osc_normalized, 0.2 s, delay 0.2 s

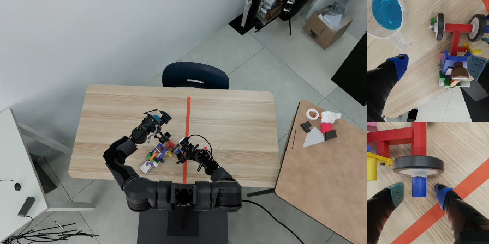R 254 30 33, 30 60 -74, 69 -67 -28, 40. L 327 136 165, 11 -7 -99, -69 -72 -3, 78. Camera -41 -6 1324, 35 1 -94, 2 -100 -1

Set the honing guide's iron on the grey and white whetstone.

[0.006, 0.003, 0.006, -0.003, -0.002, 0.011, 1.00, 0.000, 0.000, 0.000, 0.000, 0.000, 0.000, -0.71]
